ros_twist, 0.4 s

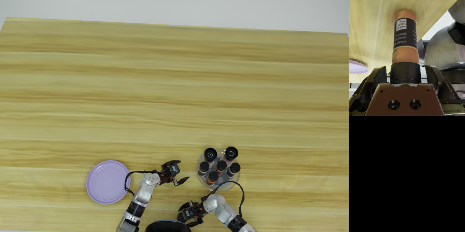R 126 -52 95, -28 67 -69, -93 -37 1, 53. L 308 -45 134, 44 -77 -46, 87 50 0, 65. Camera 21 -2 1218, 44 0 -90, 5 -100 2

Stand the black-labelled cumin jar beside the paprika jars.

right_twist: {linear: {x: 0.001, y: 0.001, z: 0.000}, angular: {x: 0.00, y: 0.00, z: 0.00}}
right_gripper: {position: 0.000}
left_twist: {linear: {x: 0.000, y: 0.000, z: 0.000}, angular: {x: 0.00, y: 0.00, z: 0.00}}
left_gripper: {position: 0.066}
